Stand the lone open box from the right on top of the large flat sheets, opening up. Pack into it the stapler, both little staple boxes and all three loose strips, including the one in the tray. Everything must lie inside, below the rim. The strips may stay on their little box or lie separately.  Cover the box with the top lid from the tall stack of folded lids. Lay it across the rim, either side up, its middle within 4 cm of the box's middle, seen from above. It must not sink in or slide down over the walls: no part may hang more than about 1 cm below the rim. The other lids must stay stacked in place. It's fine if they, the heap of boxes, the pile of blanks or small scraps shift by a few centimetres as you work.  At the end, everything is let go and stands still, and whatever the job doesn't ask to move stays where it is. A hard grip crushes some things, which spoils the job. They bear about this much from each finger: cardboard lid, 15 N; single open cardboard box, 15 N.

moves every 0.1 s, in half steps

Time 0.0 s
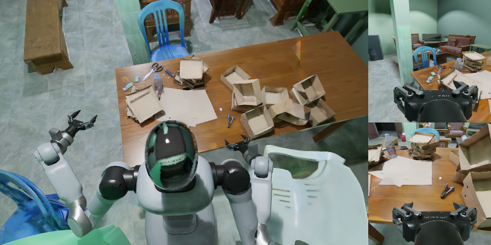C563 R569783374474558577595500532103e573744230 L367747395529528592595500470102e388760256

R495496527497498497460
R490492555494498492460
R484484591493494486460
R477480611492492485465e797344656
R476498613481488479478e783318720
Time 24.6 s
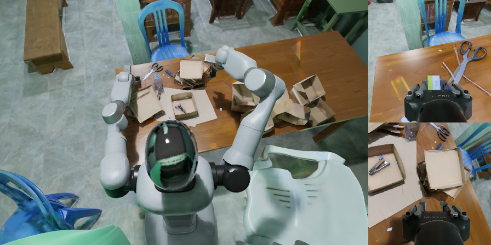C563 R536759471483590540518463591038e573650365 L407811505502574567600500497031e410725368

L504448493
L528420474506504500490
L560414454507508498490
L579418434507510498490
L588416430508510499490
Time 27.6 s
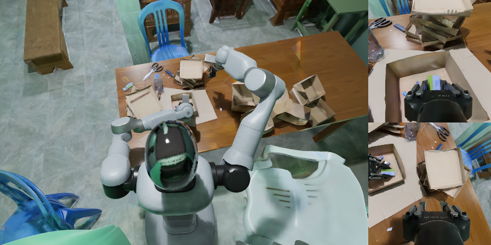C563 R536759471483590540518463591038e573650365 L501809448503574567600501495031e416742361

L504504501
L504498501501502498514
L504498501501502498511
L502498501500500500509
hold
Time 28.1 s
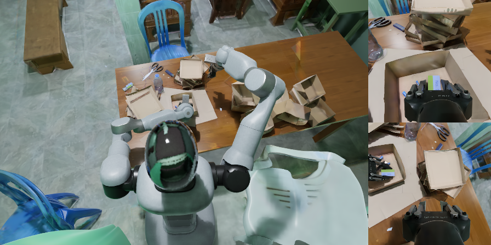C563 R536759471483590540518463591038e573650365 L501809448503574567600501495041e416742361

hold
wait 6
L500476497
L500452494
L501424496
L498412493
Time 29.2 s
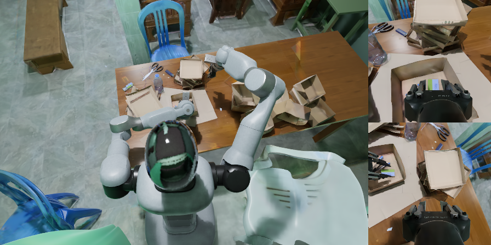C563 R536759471483590540518463591038e573650365 L501799447503575566600501495041e413739362

L466422503503506500507
L432440513503510500507
L400466523500510500505
L401474524501512498500
L393482525502510501500
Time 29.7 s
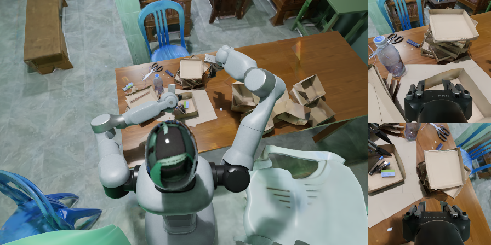C563 R536759471483590540518463591038e573650365 L481787451509574566599500485047e394731359

L393484525502512501500e409444468
L393482528502512501500e415436468
L386484527500510503500
L390488525500512503500
L386488527500512503500
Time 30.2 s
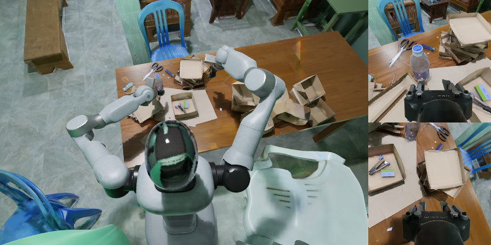C563 R536759471483590540518463591038e573650365 L455783458518574565596501473047e374718349

L385488528500510503500e446444462
L385488528500510503500e455442467
L383488530502510504500
L380492527500508503500
L383500527500510503500
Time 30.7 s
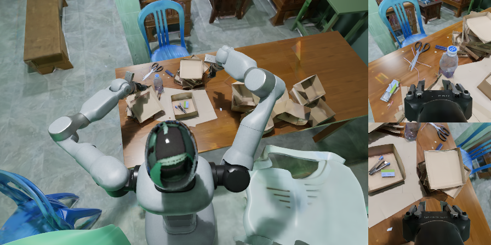C563 R536759471483590540518463591038e573650365 L428779465525574563592502461047e364707341

L379504529500512503500
L379520529500512503500e491468495
L376528532502512504500e500474506
L382550529501512508500
L393564528500514506500
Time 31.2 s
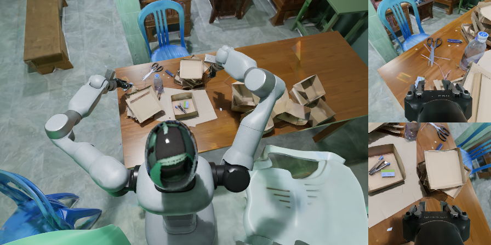C563 R536759471483590540518463591038e573650365 L403785472533573560585505448047e365703342

L413576526499514504500
L412582527500510506500
L441568526500506506500
L461558525499502504500
L481530516
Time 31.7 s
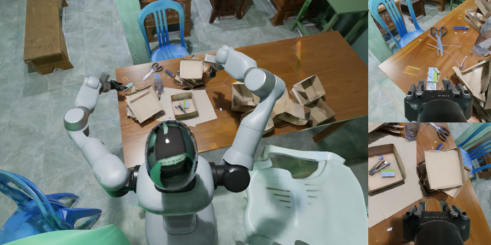C563 R536759471483590540518463591038e573650365 L392801479537573557580506440047e375710353

L483514501
L486504498
L494504498
L497504497
L497504497
L497502497
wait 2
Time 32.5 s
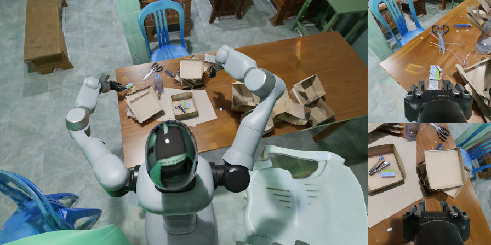C563 R536759471483590540518463591038e573650365 L390802479536574557580507440047e377712354

hold
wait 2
L509514511
L518528523
L526536528
L520532530
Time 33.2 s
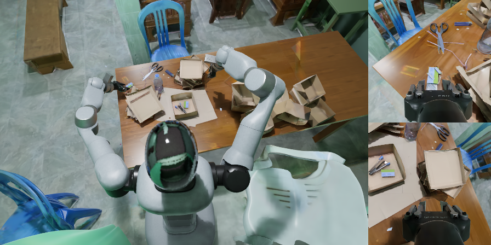C563 R536759471483590540518463591038e573650365 L394807482537574556579507439047e383715358

L506522524
L501514517
L497504510500498500470
L499500504500498500470
L499498502500498500479e493500496
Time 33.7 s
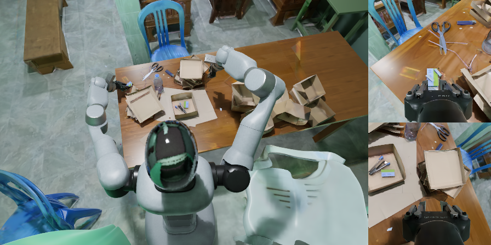C563 R536759471483590540518463591038e573650365 L395810486536574557580507440030e392719363

L500500500500500500488
L503502500501500498489
L503502500501500498489
hold
hold
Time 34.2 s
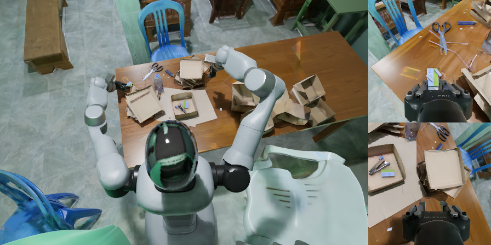C563 R536759471483590540518463591038e573650365 L395810486536574557580508441030e392720362

hold
hold
L501502498500500500514
L501502498500500500513
L501500498500500500509
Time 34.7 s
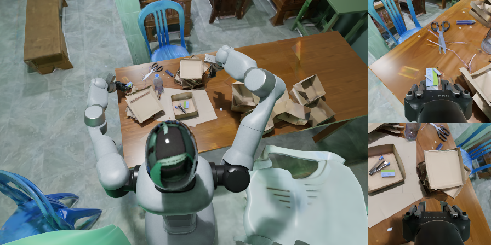C563 R536759471483590540518463591038e573650365 L396811485536574557580507440040e391720362

L495494503
L495494503
L497496503
hold
L499494502
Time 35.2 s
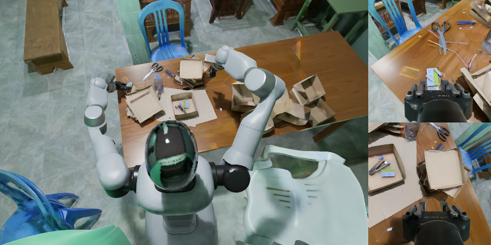C563 R536759471483590540518463591038e573650365 L395810485536574557580507440040e391720362

L499490502
L500492500500500500477
L500498500499500502477
L501502498497500500484
L501502498500500500495
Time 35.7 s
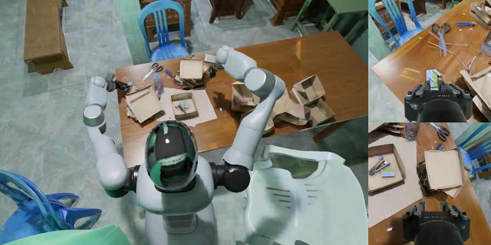C563 R536759471483590540518463591038e573650365 L396809486536574557580507440019e390719362

L498504499
L500504497
hold
hold
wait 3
L500498500500500500540
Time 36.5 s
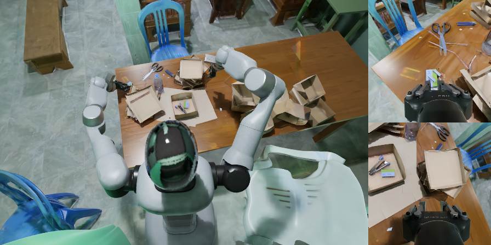C563 R536759471483590540518463591038e573650365 L396809486536574557580507441023e390719361

L500494500500500500540
L497494500500500500532
L494494500500500500514
L501496511507496498505
L508496525514492496500
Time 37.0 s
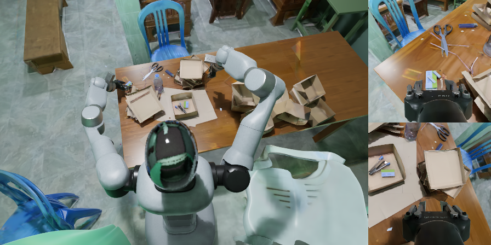C563 R536759471483590540518463591038e573650365 L395808487535571561581509443061e389719361

L515504523512492495500
L516508524511494496500
L512508520507496498500
L508510515
L499502510
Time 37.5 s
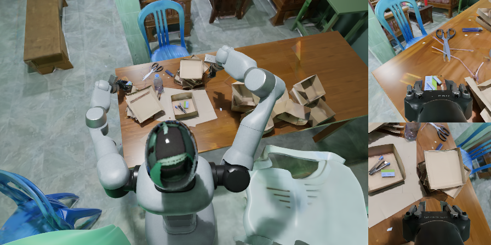C563 R536759471483590540518463591038e573650365 L399811492534567566584511446061e392723361

L495498506
L496496502
L502496501
L502496501
L499496502
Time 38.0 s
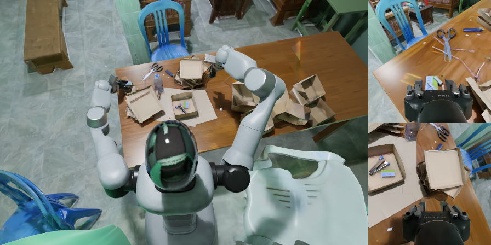C563 R536759471483590540518463591038e573650365 L398811492534567566584511447061e393723362

hold
hold
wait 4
L496500505
L495500509
L494502508501500498460
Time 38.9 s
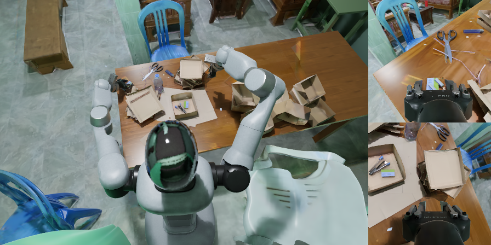C563 R536759471483590540518463591038e573650365 L399810493535566566583510446056e397724364

L492504501500498500460
L486504498500498503467e493500496
L496500499502500501486
L507500501500502500490
L507502498498502499490
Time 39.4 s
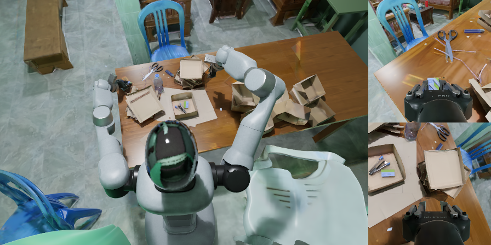C563 R536759471483590540518463591038e573650365 L398810493535566566584510446028e399725364

L497502500500498500490e496500499
L491502498e487498494
L504502498
L510500501
hold
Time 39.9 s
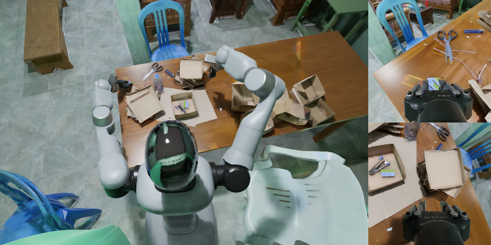C563 R536759471483590540518463591038e573650365 L398810493534566567584510447028e399725364

L493500499
hold
hold
hold
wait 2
L500486497
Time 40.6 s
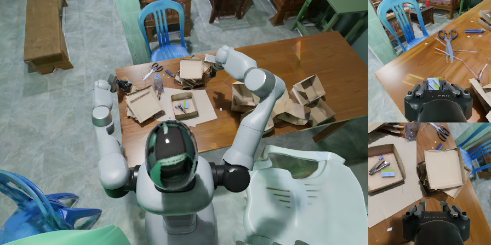C563 R536759471483590540518463591038e573650365 L397810493534566567584510447028e398724364

L498474496
L507462495
L518464494
L515466494
L508468494
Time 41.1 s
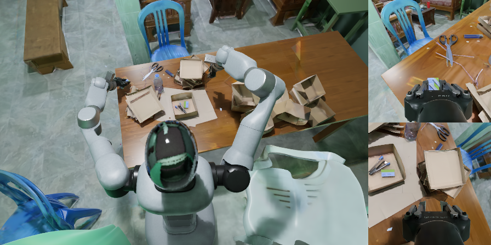C563 R536759471483590540518463591038e573650365 L396803492533566567585510448028e385718359

L508482496
L506494500
L504502501
L504502501
L503500500
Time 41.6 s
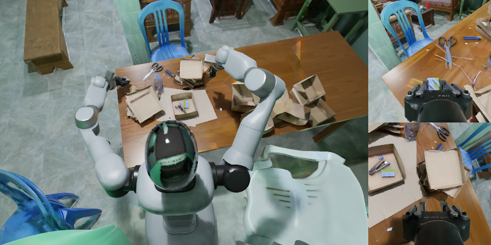C563 R536759471483590540518463591038e573650365 L396800492534566567584510447027e382716357

L503500500
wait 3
L513476490
L524454481
L554430473
L586422466
L610422459501506496490
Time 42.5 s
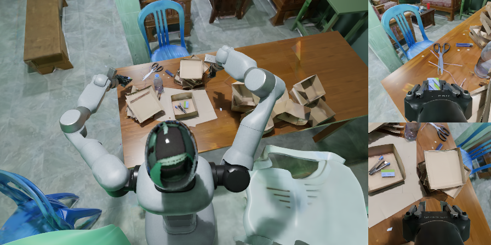C563 R536759471483590540518463591038e573650365 L405787486532567567585511448027e372709350

L611428455501506496490
L609442448
L612448448
L616464443
L614474442500504497490
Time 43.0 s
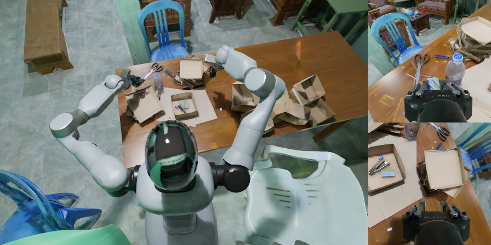C563 R536759471483590540518463591038e573650365 L431776473534566567585510447027e366706344

L614492439
L613502441
L617512445
L619514449
L617518455498504499490
